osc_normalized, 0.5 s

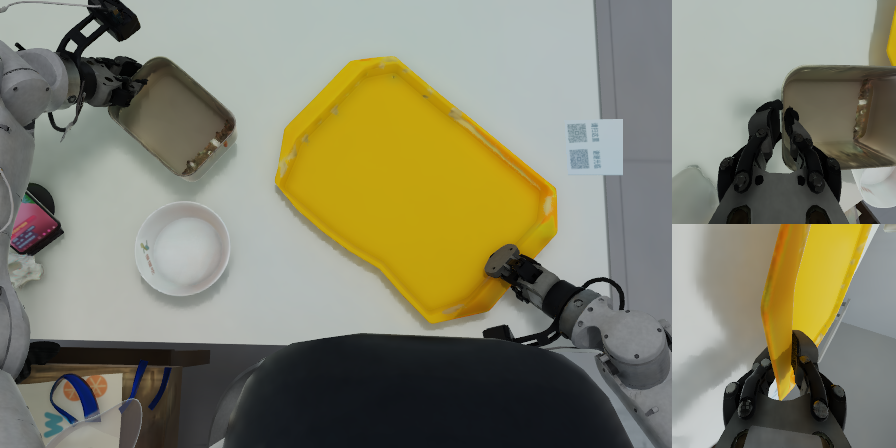R 322 -228 34, 53 61 -59, 39 45 80, 11. L 576 337 102, 36 -40 -84, -64 -76 8, 2. Camera 185 20 1040, 19 0 -98, 3 -100 0

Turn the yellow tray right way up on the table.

[-0.002, 0.000, -0.073, 0.013, -0.012, -0.004, 1.00, 0.000, 0.000, 0.000, 0.000, 0.000, 0.000, 1.00]
